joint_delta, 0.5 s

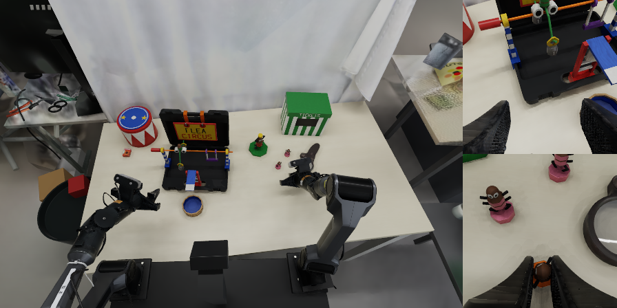R joints -16 107 -32 -38 -23 20, 362 -321 27, 64 11 -76, 17 -99 0, 14. L joints 1 49 -23 -44 25 55, 245 233 194, 71 -29 -64, -37 -93 0, 60. Camera -112 -33 950, 54 -3 -84, -5 -100 0

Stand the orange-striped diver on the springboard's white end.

R566361501315607695486 L500500500500500500501
